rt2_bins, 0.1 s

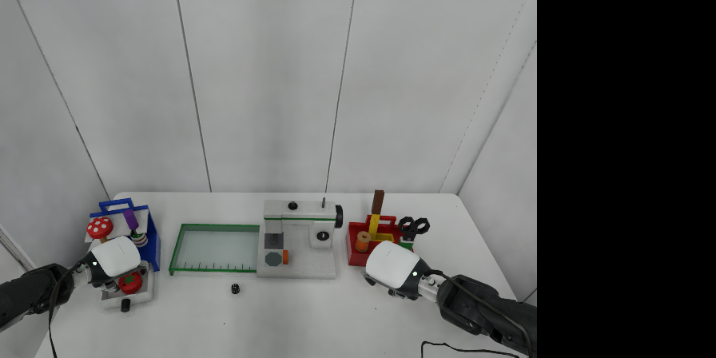R 412 -252 119, 0 0 -100, 59 81 0, 31, tips -60 126 174, -54 180 166, -41 122 106, -59 127 97, -85 124 93. L 470 375 55, 19 16 -97, 66 -75 0, 60, tips -5 112 189, -5 193 181, 5 124 115, 24 130 113, 45 130 116. Camera 9 5 828, 74 1 -67, 0 -100 -1

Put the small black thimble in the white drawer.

0 128 128 128 128 128 128 160 128 128 128 128 128 128 128 128 128 128 128 128 128 128 128 128 118 131 128 129 126 72 128 128 128 128 128 128 128 128 128 128 128 128 128 128 128
